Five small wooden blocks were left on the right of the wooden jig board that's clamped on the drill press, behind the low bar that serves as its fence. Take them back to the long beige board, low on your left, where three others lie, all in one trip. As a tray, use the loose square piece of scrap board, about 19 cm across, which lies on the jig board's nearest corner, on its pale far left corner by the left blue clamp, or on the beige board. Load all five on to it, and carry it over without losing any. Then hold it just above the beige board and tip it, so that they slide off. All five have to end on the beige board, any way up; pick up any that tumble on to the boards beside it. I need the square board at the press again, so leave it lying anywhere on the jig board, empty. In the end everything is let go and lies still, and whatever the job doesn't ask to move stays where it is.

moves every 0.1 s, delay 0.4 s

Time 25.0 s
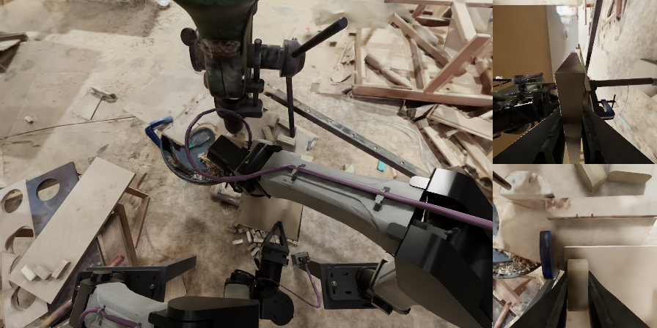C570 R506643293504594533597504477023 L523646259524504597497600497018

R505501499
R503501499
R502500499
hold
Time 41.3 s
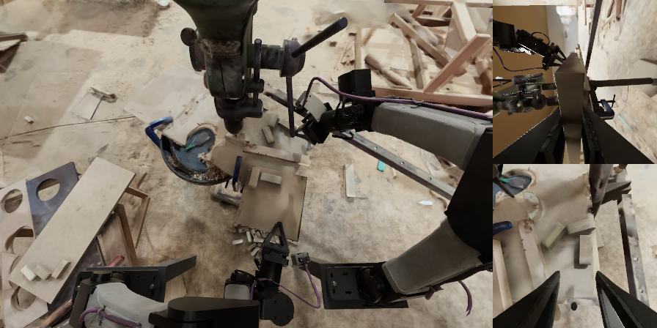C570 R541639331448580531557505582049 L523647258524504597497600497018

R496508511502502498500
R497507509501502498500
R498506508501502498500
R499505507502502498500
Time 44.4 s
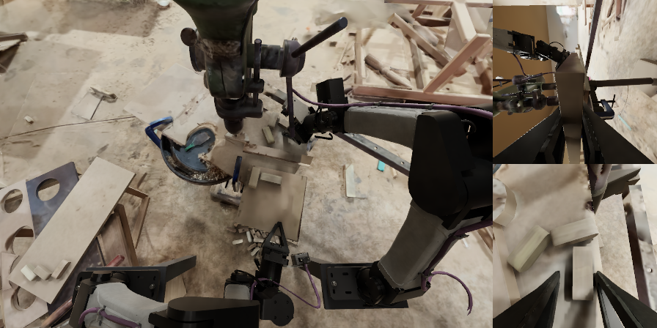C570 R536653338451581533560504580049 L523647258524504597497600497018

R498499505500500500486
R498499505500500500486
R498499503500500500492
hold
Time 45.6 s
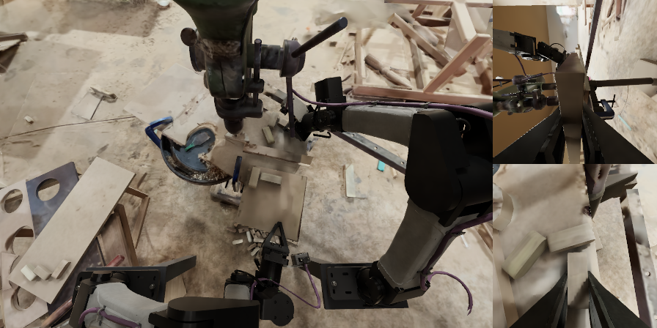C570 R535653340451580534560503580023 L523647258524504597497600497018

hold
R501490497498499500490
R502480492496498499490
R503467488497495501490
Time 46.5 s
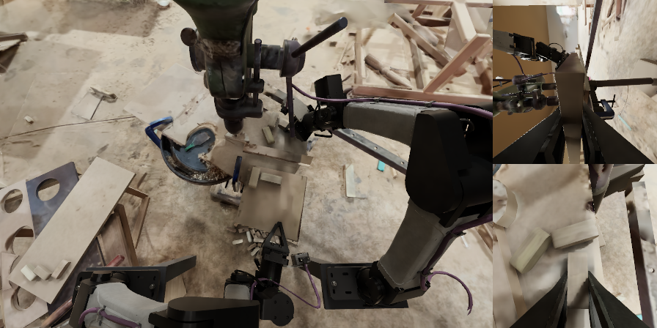C570 R535651337452583528559507581023 L523646258524504597497600497018

R514481453500491505490
R511482452500491505490
R504481452501492504490
R498481453502493504490
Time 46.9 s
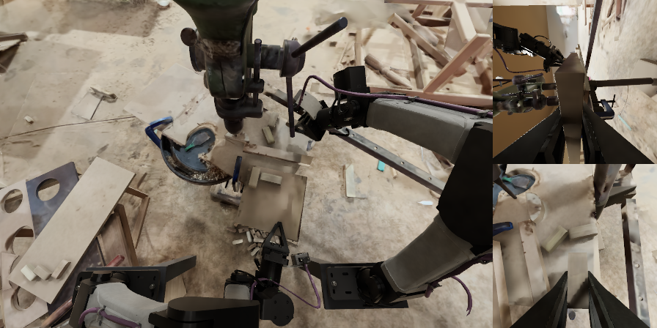C570 R540639331446580528552505585023 L523646258524504597497600497018

R495485456502494503490
R488489457501494502490
R480491458501494501490
R476493457501494501490
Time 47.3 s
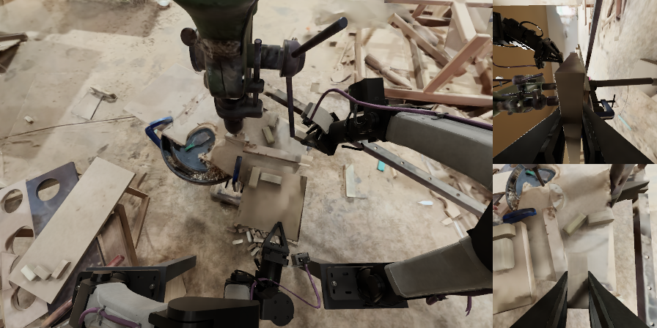C570 R544636318443579524547508588023 L523646258524504597497600497018

R475494460501494500490
R475494465502495500490
R473495467502495500490
R482496477502497500490
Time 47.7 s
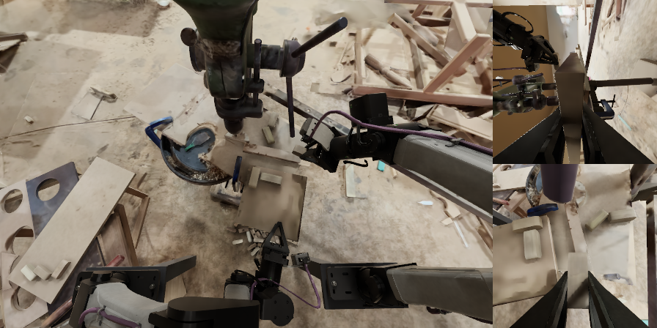C570 R540634304442579520542508591023 L523646258524504597497600497018

R482497479502497500490
R479498478503496500490
R477499476503495501490
R478502478503495501490
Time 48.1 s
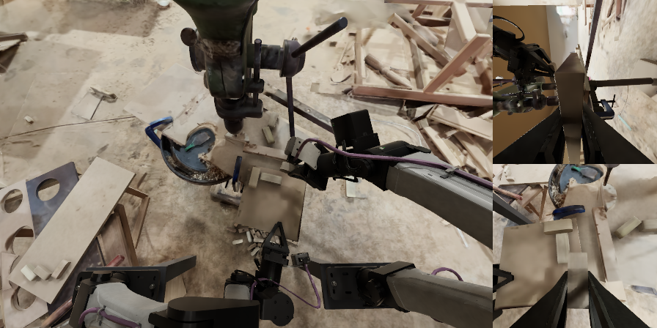C570 R530633292441580514533508594023 L523646258524504597497600497018

R483505486503497502490
R485507489503498502490
R489509493503499502490
R493511496
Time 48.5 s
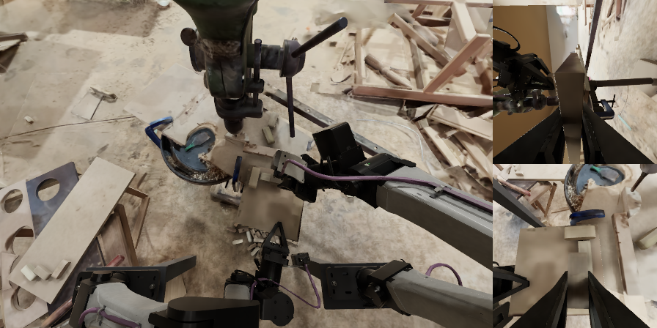C570 R523634284441580510527507596023 L523646258524504597497600497018

R496512499501501501490
R497512499
R497510499
R498507498
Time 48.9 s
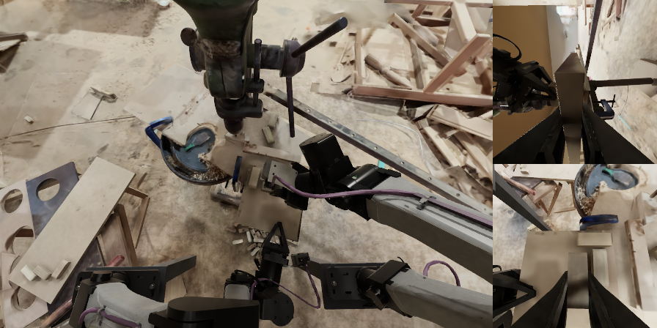C570 R518637280441580509523505597023 L523646258524504597497600497018

R499508497500500500490
R499509497
R500509496
R501507497
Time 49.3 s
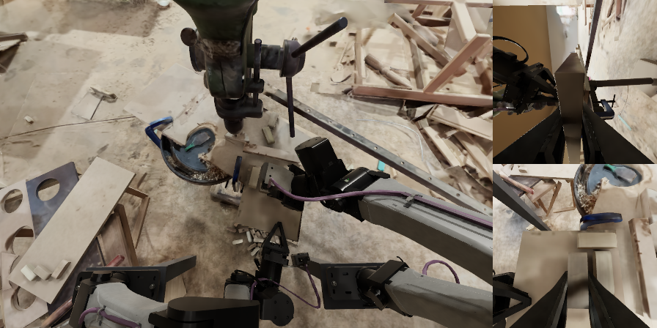C570 R517640280441580510523505597023 L523646258524504597497600497018

R501504497
R501503498
R501503497
R501503497
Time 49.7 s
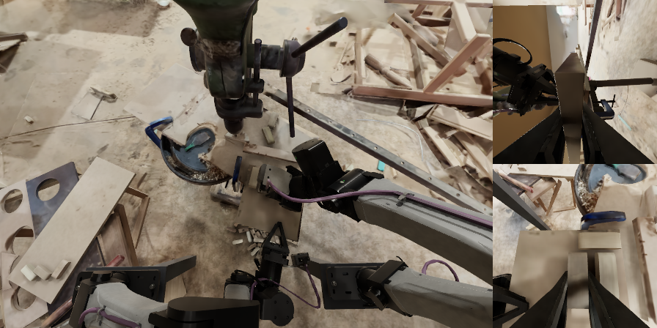C570 R516642280441580509523505597023 L523646258524504597497600497018

R501502497
hold
hold
hold
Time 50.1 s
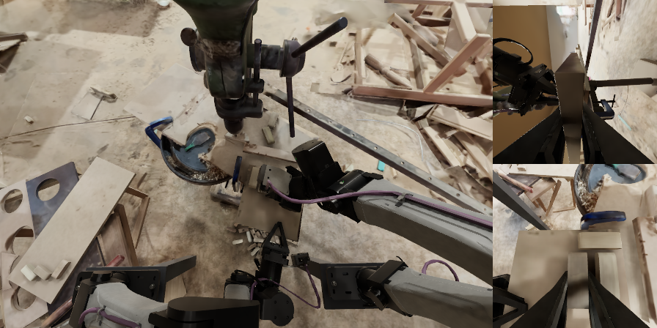C570 R516642280441580510523505597023 L523646258524504597497600497018

hold
R500501500499500500514
R500502500499500500512
R506493494496498499511
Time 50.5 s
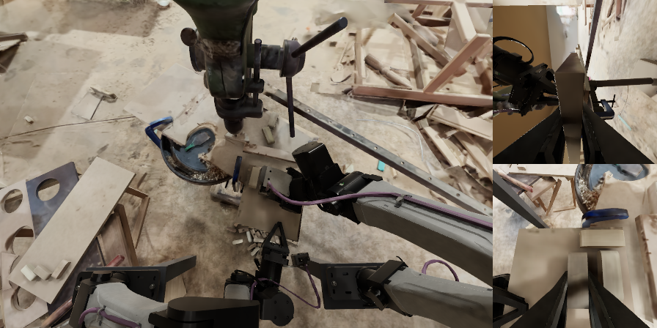C570 R516643279441580510523505597023 L523646258524504597497600497018

R513485487493495497500
R516472494496492502500
R515458506502490508500
R518462518504492510500
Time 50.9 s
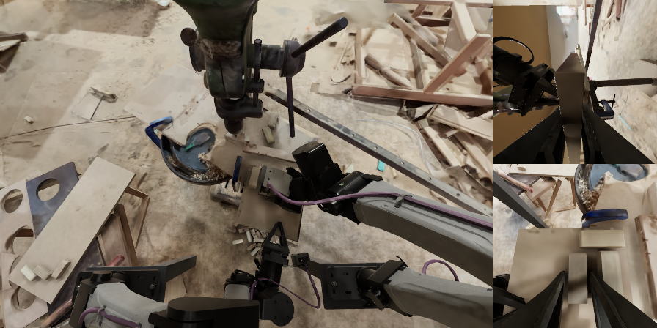C570 R516643279441580510523506597034 L523646258524504597497600497018

R521472523504494509500
R523480526503495509500
R515487516501495507500
R514493518500496506540
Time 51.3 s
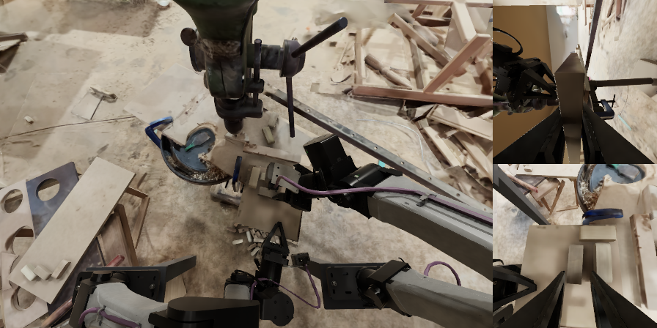C570 R521636280440579507520507598034 L523646258524504597497600497018

R516496521499497505540
R521496530500499506521
R517496525500499505500
R514497524500498504500
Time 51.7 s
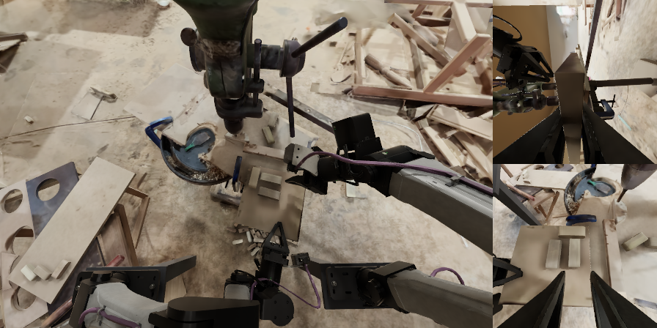C570 R529631289434575511520504598044 L523646258524504597497600497018

R512499527499498504500
R515502534499499504500
R514502526499500503500
R509503525498500503500
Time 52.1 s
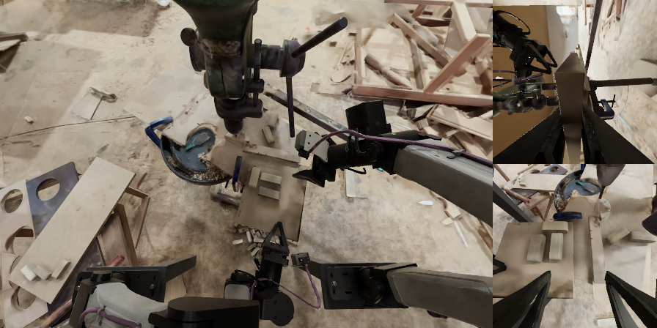C570 R535631299432573513523504597074 L523646258524504597497600497018

R505504528498500502500
R505506538498500502500
R505505528498500502500
R500506527
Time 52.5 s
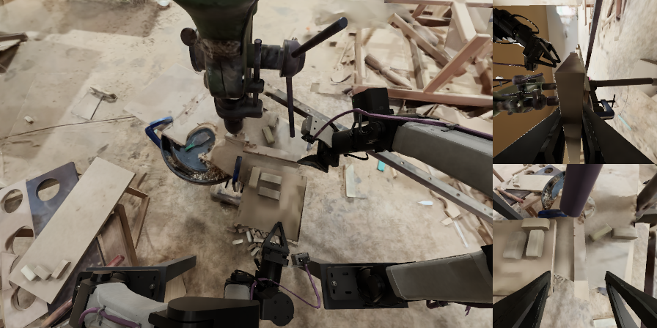C570 R540633309432572514525504597074 L523646258524504597497600497018

R493507528498499501500
R488509537498498500500
R491507524497498500500
R487508519497498500500
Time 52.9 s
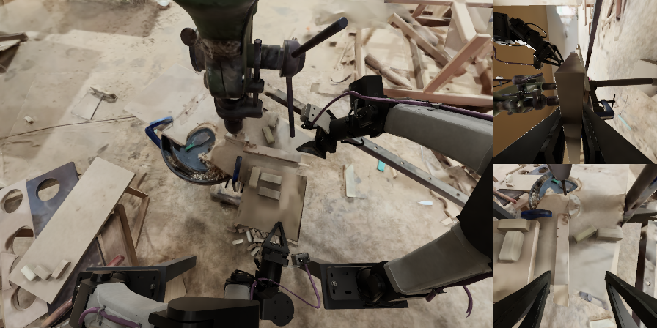C570 R540636320432572515525504597074 L523646258524504597497600497018

R487508516496499499500
R486510520497499499500
R487510518497499498500
R491509512496500498500
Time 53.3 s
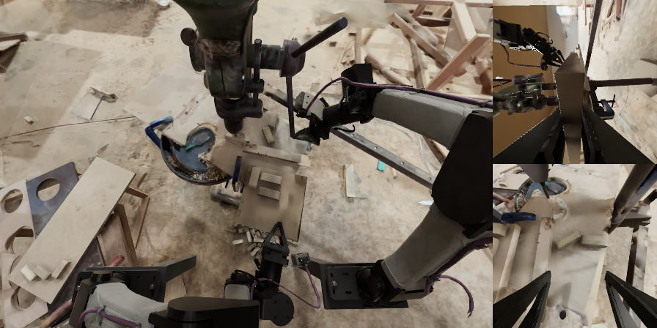C570 R538638331432571516524502597074 L523646258524504597497600497018

R494508510496500498500
R496507508496500499500
R496508506496500499500
R497508504496500499500
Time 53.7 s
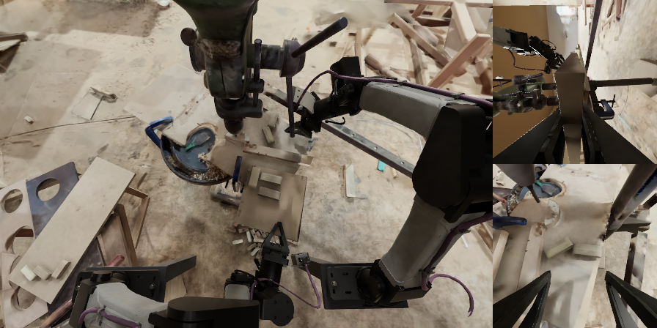C570 R533639338432572515522501598074 L523646258524504597497600497018

R496508504496500499500
R496507504496500499500
R496507505497500499500
R498507502496500499500
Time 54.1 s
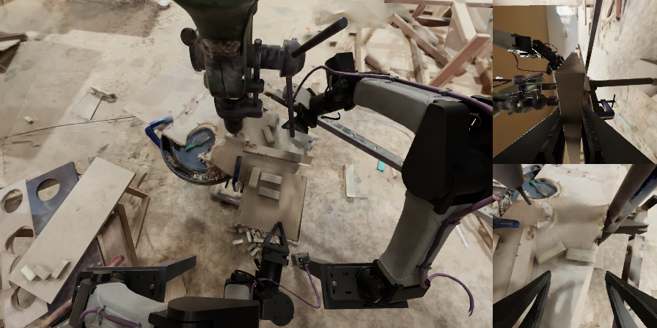C570 R531640342432572515522500598074 L523646258524504597497600497018

R499507500496500499500
R501506498496500499500
R501506497496500499500
R501505497496500499500
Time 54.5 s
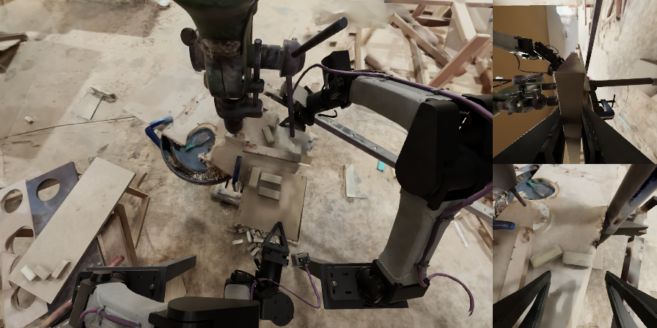C570 R529641344433572515521499598074 L523646258524504597497600497018

R501505498496500499500
R501505498497500500500
R501504498
R501502498
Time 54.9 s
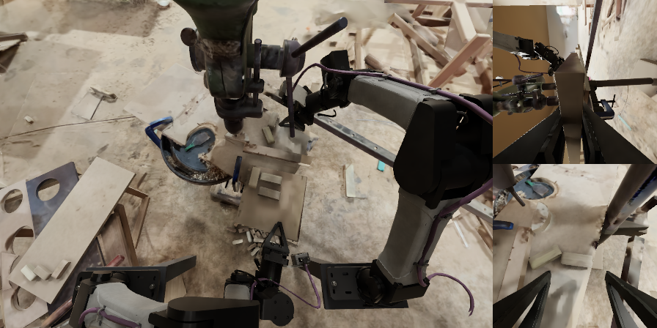C570 R529641344433573515521500598074 L523646258524504597497600497018

hold
hold
hold
hold
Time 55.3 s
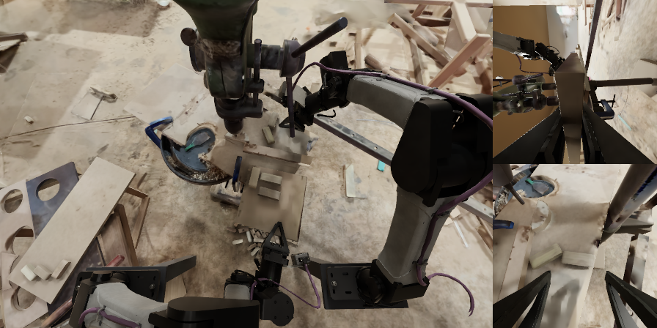C570 R529642344433573513521502598074 L523646258524504597497600497018

R496507503
R492514506502501500500
R489520507
R486522506502500500500
R487520504
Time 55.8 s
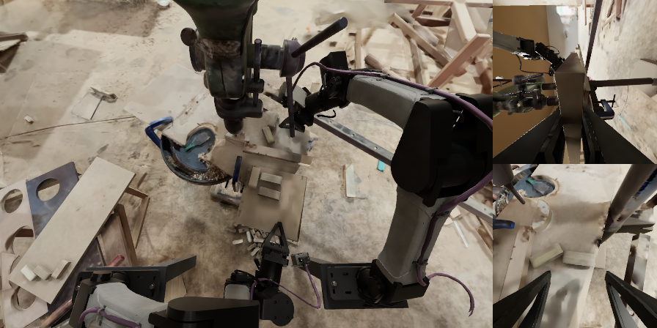C570 R529642343433573512521503598074 L523646258524504597497600497018

R490518503
R494512503
R496508503
R497506502
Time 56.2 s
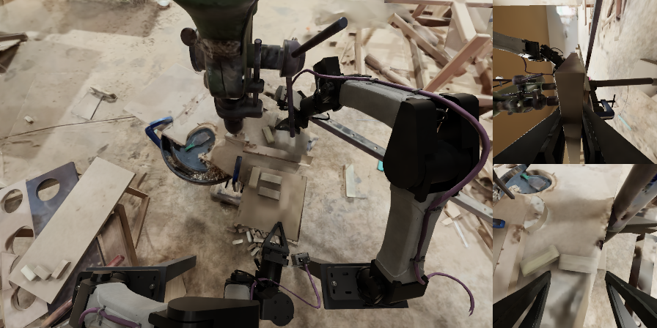C570 R527648344433573512521503598074 L523646258524504597497600497018

R498506500
R498506499
R499506498
R499506498
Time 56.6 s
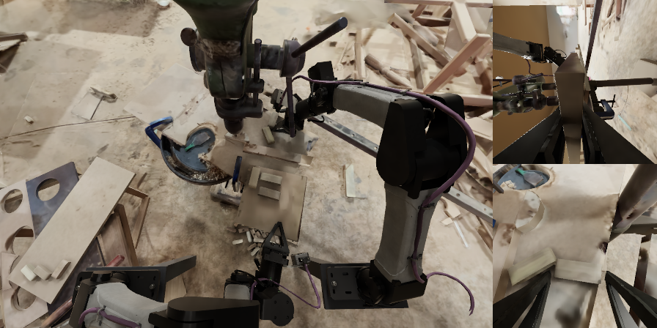C570 R525651345433573513521502598074 L523646258524504597497600497018

R499506498
R499505498
R499503499
hold
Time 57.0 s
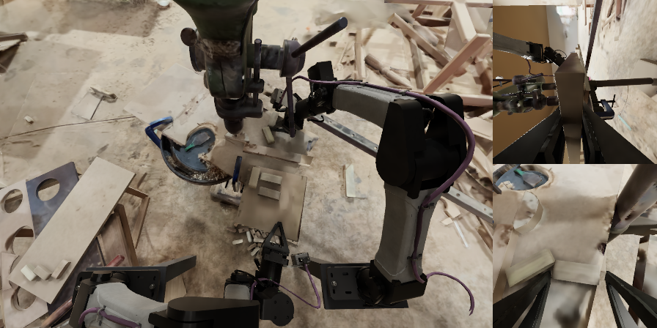C570 R525651345433573513521502598074 L523646258524504597497600497018

R500500500499500500460
R501500500499500500460
R501500500499500500460
R500500500499500500460
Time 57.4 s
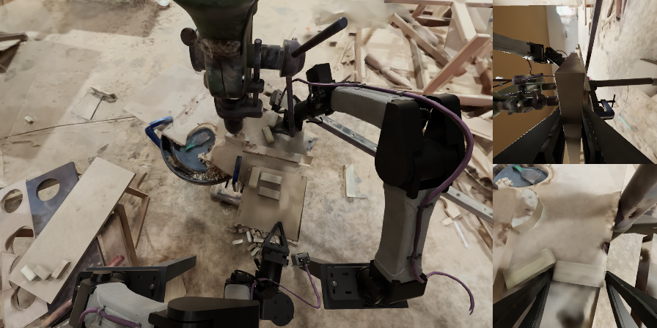C570 R524653345433573513521502598074 L523646258524504597497600497018

R501500500499500500460
hold
hold
R502490497497499500490
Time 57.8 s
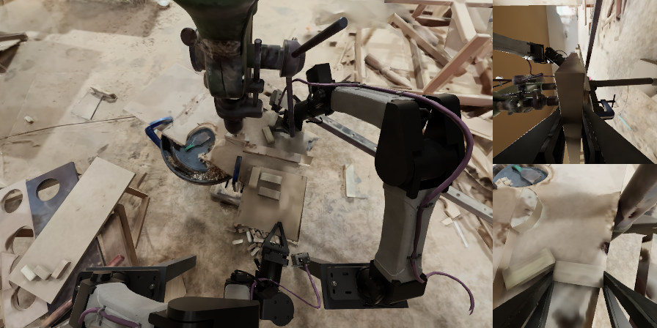C570 R524653345433573513522502598063 L523646258524504597497600497018

R503479495496499500490
R506467495499498501490
R508458496503497503490
R516454488506497505490
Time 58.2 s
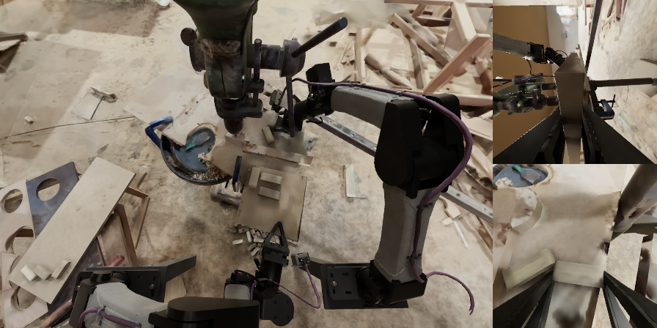C570 R524653345433574513522502598063 L523646258524504597497600497018

R523449482508498506490
R523450480509498507490
R521456477508499506490
R519465473507499506490
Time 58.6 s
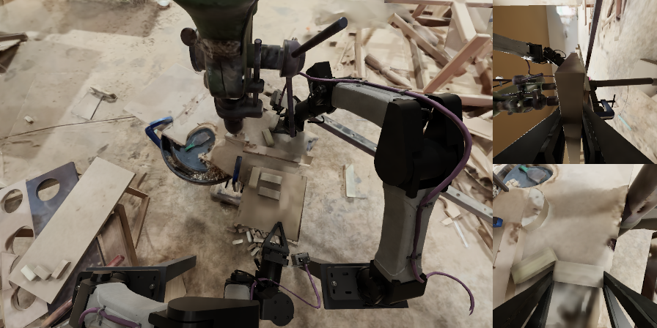C570 R525651342435575507521509597063 L523646258524504597497600497018

R519470467506499506490
R517471466507500505490
R515469467508501504490
R511470468509501504490
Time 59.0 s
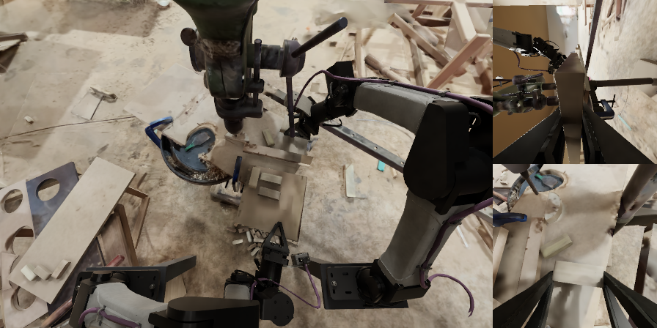C570 R534644334433574509522509597063 L523646258524504597497600497018

R505472467508501503490
R500475465508501502490
R497478464507501501490
R493480464506501501490
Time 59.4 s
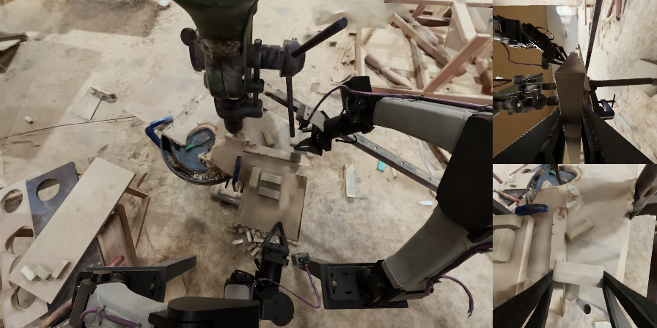C570 R540641320432573508525512596063 L523646258524504597497600497018

R489481464506500500490
R486484463506500500490
R485486463507500500490
R486489466507500500490
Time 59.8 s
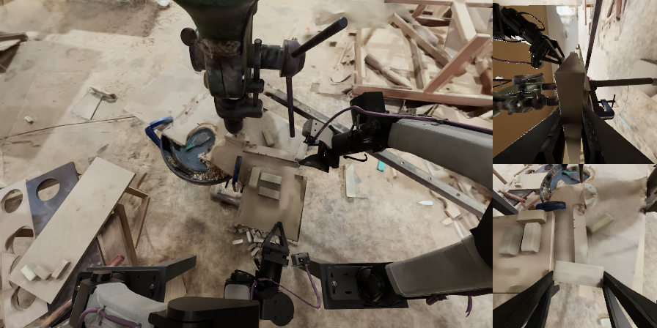C570 R541638307432573510526511596063 L523646258524504597497600497018

R490490479507500500490
R491497487507500501490
R492502492508501501490
R492504491507500501490
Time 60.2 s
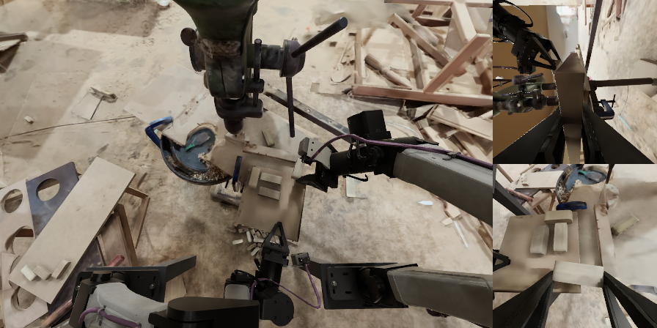C570 R536636291433574509524511596063 L523646258524504597497600497018

R492502496507500501490
R493499504508501502490
R494499506508501502490
R495501505506500502490
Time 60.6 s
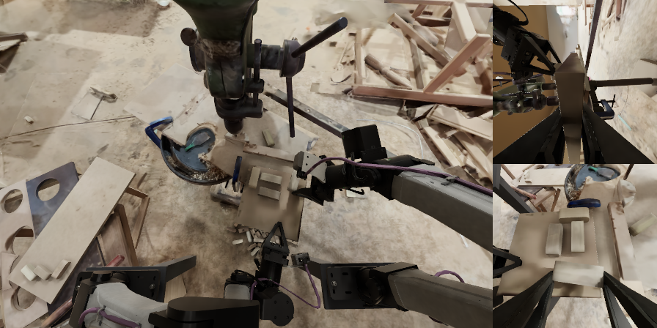C570 R534638285434574508524511597063 L523646258524504597497600497018

R495502504505500501490
R496504502504500501490
R496504500504500501490
R497503500503500501490
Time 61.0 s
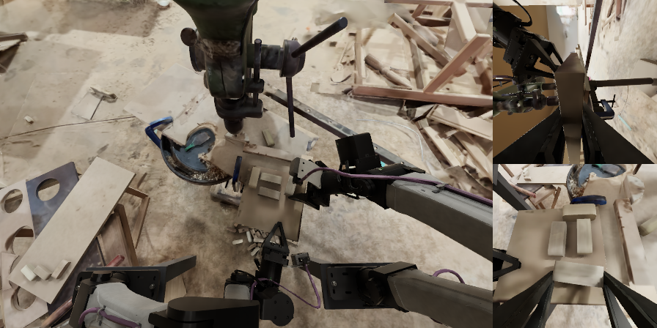C570 R533641284434574509524509597063 L523646258524504597497600497018

R497500502504500501490
R498497502504500501490
R498496502504500501490
R498496502504500501490
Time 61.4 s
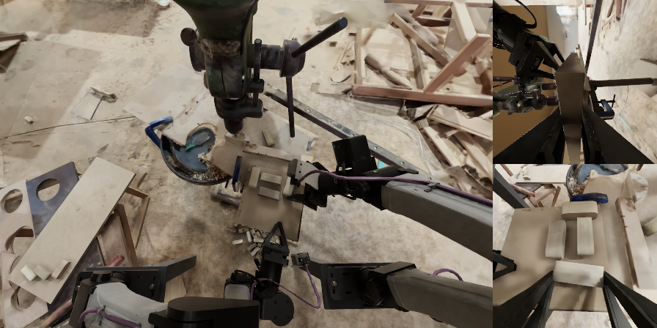C570 R532643283434574509524509597063 L523646258524504597497600497018

R498496502504499501490
R499496502504499501490
R499495502503500501490
R499496501503500501490
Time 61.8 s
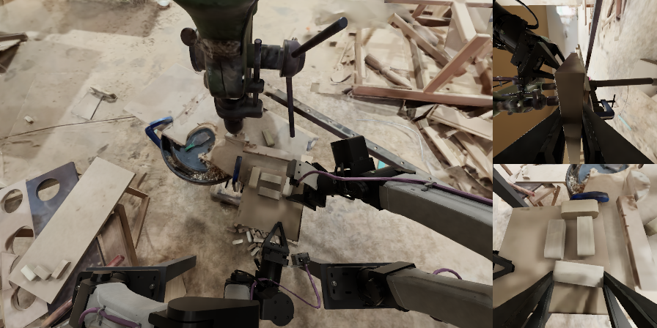C570 R531644283434574509524509597063 L523646258524504597497600497018

R499496501
R499497501
hold
hold
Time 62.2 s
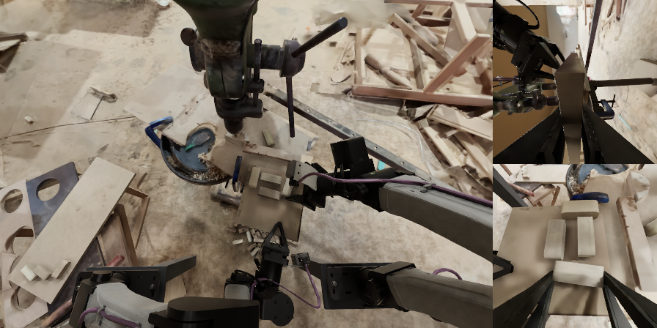C570 R531644283433574511523507597063 L523646258524504597497600497018

hold
R500501500500500500526
R500503500500500500526
R506495490496496499523
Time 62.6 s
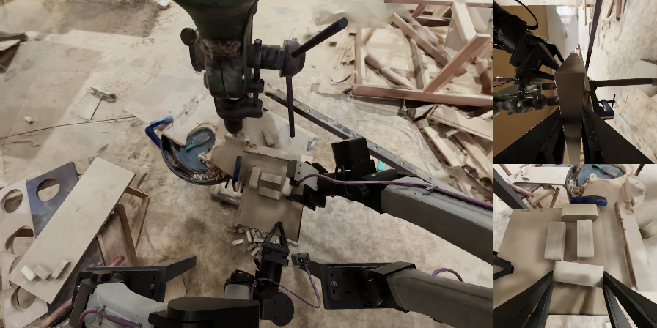C570 R531643284433573512523506597063 L523646258524504597497600497018

R512488480492493498500
R515477486495487500500
R514468498499483503500
R513474513500480505500
